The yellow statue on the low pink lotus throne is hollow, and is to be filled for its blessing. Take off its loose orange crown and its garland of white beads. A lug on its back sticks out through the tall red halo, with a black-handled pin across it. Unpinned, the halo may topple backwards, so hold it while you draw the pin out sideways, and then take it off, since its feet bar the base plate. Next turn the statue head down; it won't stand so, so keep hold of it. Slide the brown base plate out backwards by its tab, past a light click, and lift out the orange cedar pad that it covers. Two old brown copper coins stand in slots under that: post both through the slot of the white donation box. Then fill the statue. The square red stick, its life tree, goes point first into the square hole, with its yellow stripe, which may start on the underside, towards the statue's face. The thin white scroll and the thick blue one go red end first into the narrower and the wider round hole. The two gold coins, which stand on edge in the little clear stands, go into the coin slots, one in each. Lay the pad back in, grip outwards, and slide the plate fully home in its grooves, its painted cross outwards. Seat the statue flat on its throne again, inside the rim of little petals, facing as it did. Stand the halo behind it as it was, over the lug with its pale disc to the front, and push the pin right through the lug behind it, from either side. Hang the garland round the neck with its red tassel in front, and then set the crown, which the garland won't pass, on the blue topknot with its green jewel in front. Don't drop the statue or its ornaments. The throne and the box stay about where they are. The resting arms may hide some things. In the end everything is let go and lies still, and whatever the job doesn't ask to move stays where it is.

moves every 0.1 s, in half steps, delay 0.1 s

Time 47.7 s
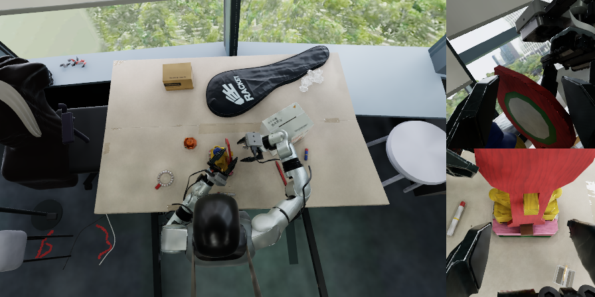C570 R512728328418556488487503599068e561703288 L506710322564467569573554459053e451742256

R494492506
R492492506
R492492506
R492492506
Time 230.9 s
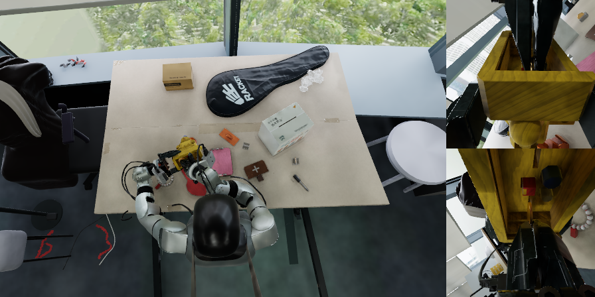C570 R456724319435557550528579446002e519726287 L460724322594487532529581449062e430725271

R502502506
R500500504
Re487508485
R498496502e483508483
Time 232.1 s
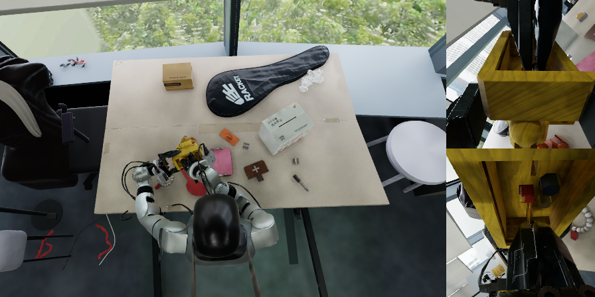C570 R457724320436557551528580446002e515729281 L460724322594487532529581448062e430725271

R494504504
R494504502
R496502500
R496502500
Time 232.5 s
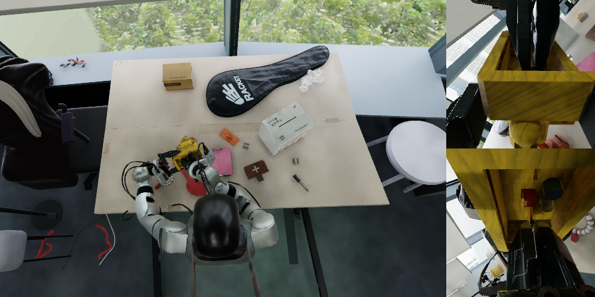C570 R457724320436557551529579446002e514729281 L460724322594487532529581448062e430725271

hold
R498502498
hold
hold
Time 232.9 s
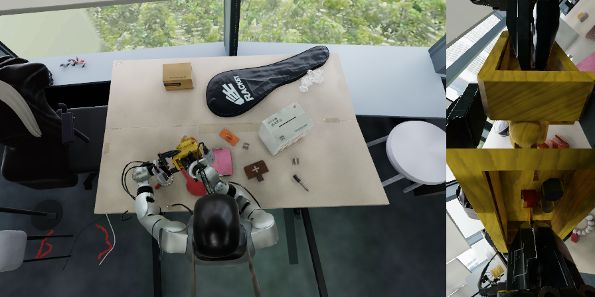C570 R456724321436557551528579446002e514729281 L460724322594487532529581449062e430725271

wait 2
R496502500
R494504500
R494504500500500500514
R496502498500498500508
R498502498500498500505
hold
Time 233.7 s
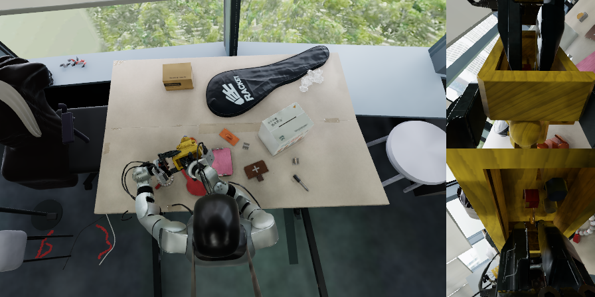C570 R456725321435557551528580447010e514729281 L460724322594487532529581449062e430725271

hold
hold
R515490489
R531476478
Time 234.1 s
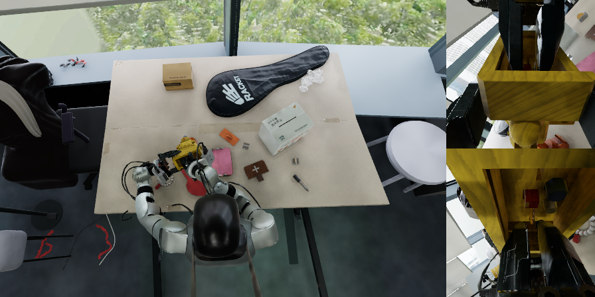C570 R456725320435557550529579446010e516728283 L460724322594487532529581449062e430725271

R542464470
R546460470
R555476485504506496500
R562496493502508492500
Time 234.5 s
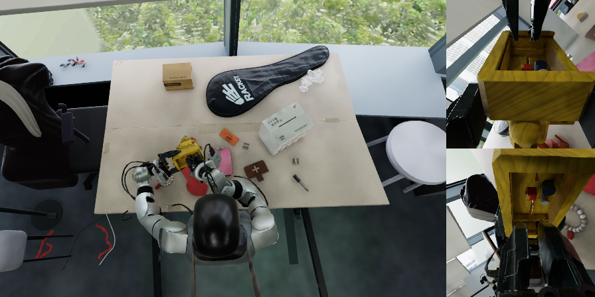C570 R467719317439557555530581450010e526723290 L460724322594487532529581449062e430725271

R572506510505512490500
R553500511506510492500
R553498513508510492520
R565500518511512489520
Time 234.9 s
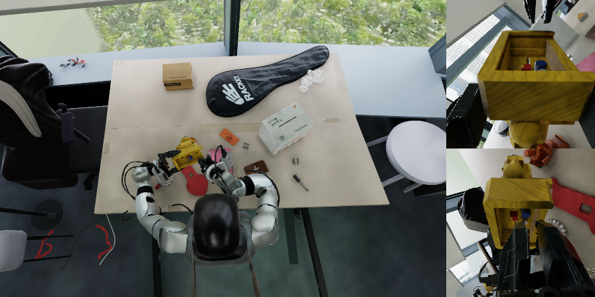C570 R476720318445559559533580451018e537717294 L460724322594487532529581449062e430725271

R581500522513514485512
R555500513509510490500
R555500511511508489500
R565504516511510485500
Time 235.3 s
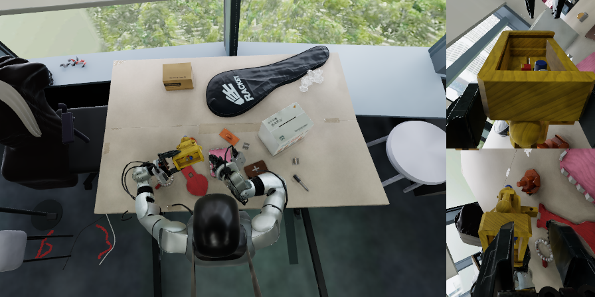C570 R488722321454560565537580453029e546715293 L460724322594487532529581449062e430725271

R583508521513514481500
R557496515513510489500
R559498513513510485500
R565504514513510483500
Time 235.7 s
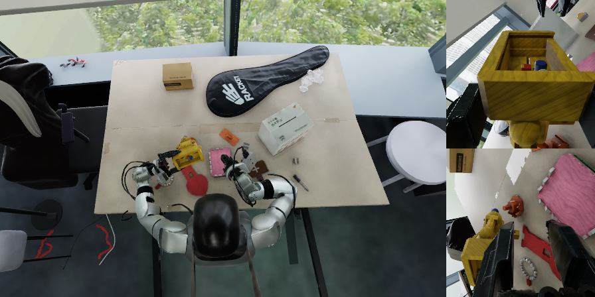C570 R501726323467562571545576454029e556715286 L460724322594487532529581449062e430725271

R583510515513512477500
R555500513513508485500
R555500511513506483500 L522482505494510502490
R566506510513506479500 L545464510490518503490
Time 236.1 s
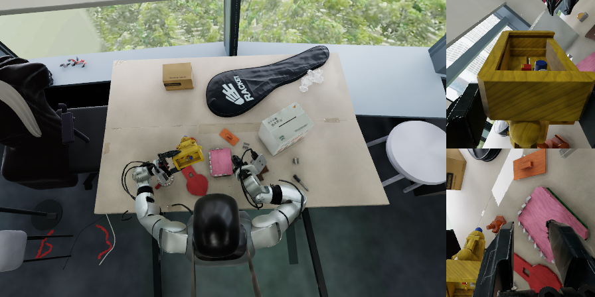C570 R513730324478563574552572454029e563717278 L462722322594487531528579446062e430723272

R582516506512506473500e538510428 L565452512486526505490
R552500509511502483500e519516449 L548466509490518503490
R554498509511502481500 L548476505486516507490
R568506508511502475500 L552478501483516511490
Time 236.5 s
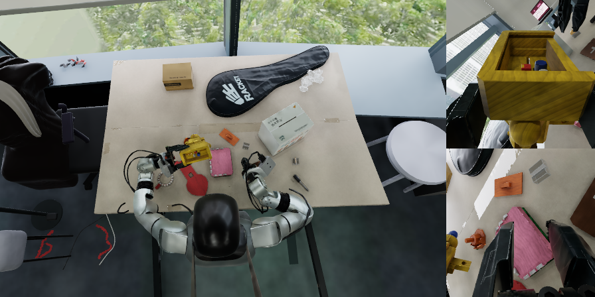C570 R521733323485563576560567456029e567718269 L470717324597491522521576438062e429720274

R580520502508502468500 L562474499483518513490
R578516502508498468500 L562480497479516513490
R580516502506494466500e516492435 L562486497475512517490
R572512502506494470500e511490445 L554490497477510517490
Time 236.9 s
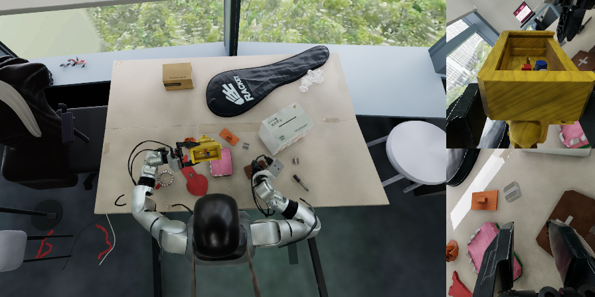C570 R534740321495566575571555457029e571715258 L480714324599502513508568427062e428716276

R576508502506490468500 L554490501475506517490
R580510500504486464500 L556490505473504519490
R568508500502490470500 L544490504479502517490
R568502504504486470500 L547490511477500517490
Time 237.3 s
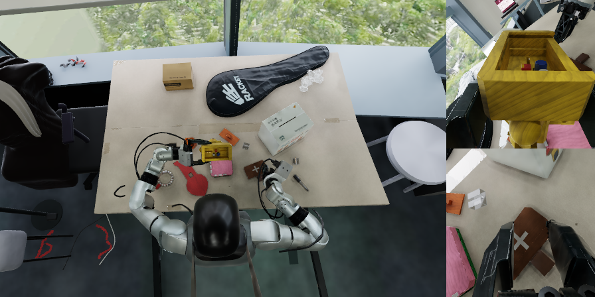C570 R546744319501567574583541462029e574710249 L490713325599515508499556417062e428711280

R576502504504480468500e508462470 L551490517473498521490
R566498506504484472500e503476476 L541488514479500515490
R566490510504482472500 L543486518473498515490
R576492508502476468500 L549480527469494516490
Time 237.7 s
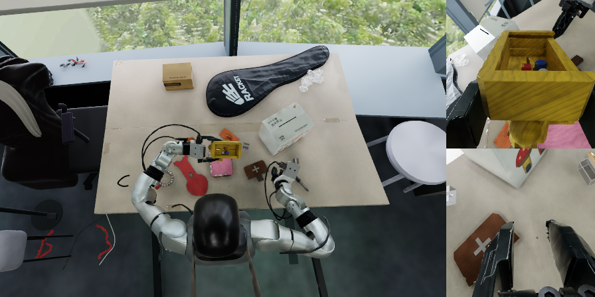C570 R555746318502567574591529472029e575703245 L497713327596527506494542410062e431707285

R590492507500474466500 L537480522477494511490
R581484512502474470500 L513488511490496503490
R569480514501478474500 L498492504
R547482513503488482500e500494498 L500484502
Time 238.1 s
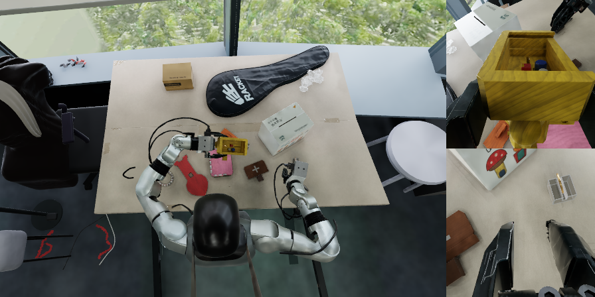C570 R567747318500569572598513487029e576698243 L502712330594534505494532406062e435704289

R539482512503490486500e500500498 L500484502
R538484510503490488500 L500484502
R542484510503490486500 L502484500
R538484510503492486500 L502486500
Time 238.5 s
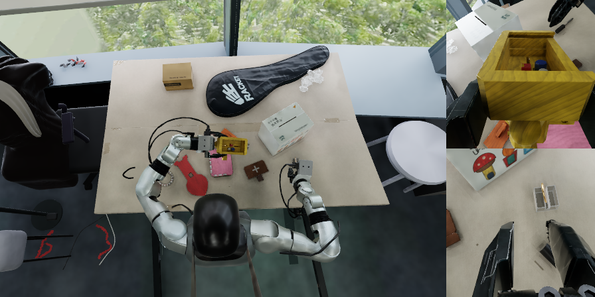C570 R572747318498569572599509494029e576698243 L502712330594533506494532406062e435704289

R534484510503494488500 L502490500
R532482508503494488500 L502494498
R532484508503494490500
R532482510503494490500
